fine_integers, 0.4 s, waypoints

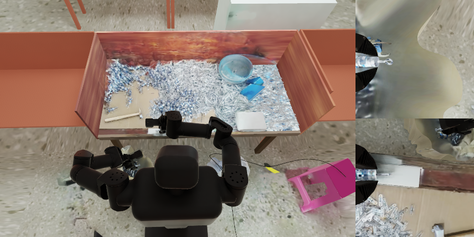R 464 90 31, 19 24 -95, 97 9 22, 18. L 308 300 -259, 10 -21 -97, -92 -39 -1, 17. Camera -160 10 1251, 50 -2 -87, -3 -100 1
46434,8973,3065,-20487,-23127,-4795,1766,30792,29976,-25946,25066,-16593,2950,1741

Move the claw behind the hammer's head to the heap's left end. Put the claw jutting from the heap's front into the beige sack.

46361,8971,2598,-20558,-23142,-4713,3426,30702,30039,-26639,25000,-16697,2935,3022
